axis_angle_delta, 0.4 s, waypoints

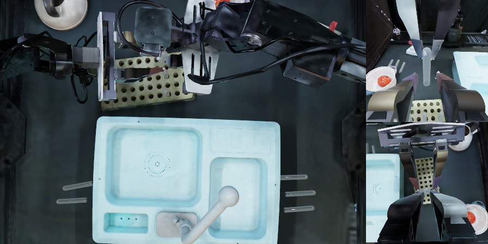R 142 27 259, 2 53 -85, 100 -4 0, 9. L 141 48 222, 4 -94 -35, -100 -5 0, 25. Camera 3 1 875, 4 0 -100, 1 -100 0

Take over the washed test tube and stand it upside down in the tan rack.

right position: 0.0 -0.1 0.0; rotation: -0.92 -0.36 0.15 0.3; gripper: 0.0
left position: 1.6 5.0 1.7; rotation: -0.07 0.71 0.70 25.2; gripper: 2.5
